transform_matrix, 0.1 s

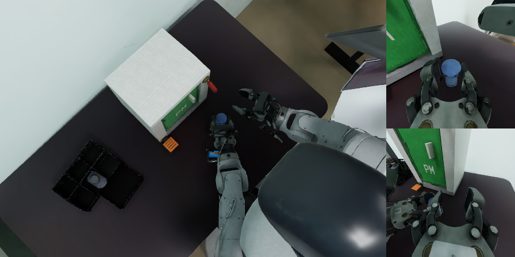R 381 -220 163, 94 34 -10, 34 -94 0, 54. L 382 -147 80, 78 -59 -21, -60 -80 0, 45. Camera 253 126 1334, 14 -13 -98, -70 -71 0
right matrix: 0.092 0.338 0.937 0.381 0.030 -0.941 0.336 -0.220 0.995 -0.003 -0.097 0.163; gripper: 0.054
left matrix: 0.166 -0.603 0.781 0.382 -0.128 -0.798 -0.589 -0.147 0.978 -0.002 -0.209 0.080; gripper: 0.045

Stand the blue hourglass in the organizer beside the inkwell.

right matrix: 0.092 0.338 0.937 0.381 0.030 -0.941 0.337 -0.220 0.995 -0.003 -0.097 0.163; gripper: 0.055
left matrix: 0.165 -0.602 0.781 0.382 -0.128 -0.799 -0.588 -0.147 0.978 -0.003 -0.209 0.080; gripper: 0.038
